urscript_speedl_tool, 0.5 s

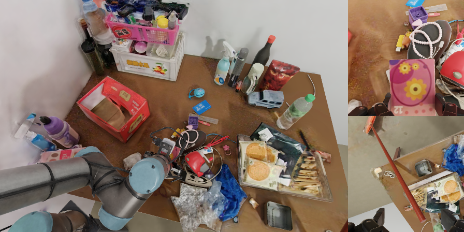R 388 375 -105, 28 88 38, -80 -1 61, 88. L -28 720 232, 12 91 41, 90 7 -42, 68. Camera 809, 0 86 52, 100 0 0

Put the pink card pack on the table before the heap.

speedl(in_tool([0.000, 0.000, 0.000, 0.00, 0.00, 0.00]), a=5) # right
rq_move(0) # right
speedl(in_tool([-0.058, -0.015, 0.000, -0.02, -0.24, -0.06]), a=5) # left
rq_move(174) # left
